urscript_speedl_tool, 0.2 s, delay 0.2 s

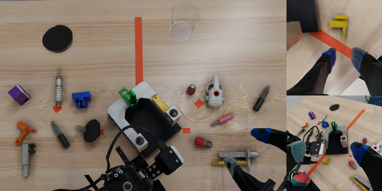R 160 532 84, -70 37 61, 71 27 65, 69. L 9 764 47, 19 97 14, 57 1 -82, 22. Camera 816, 0 95 30, 100 0 0

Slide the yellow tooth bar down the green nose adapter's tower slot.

speedl(in_tool([0.007, -0.001, 0.000, 0.00, 0.00, 0.00]), a=5) # right
rq_move(67) # right
speedl(in_tool([-0.002, 0.011, 0.041, 0.00, 0.00, 0.00]), a=5) # left
rq_move(198) # left
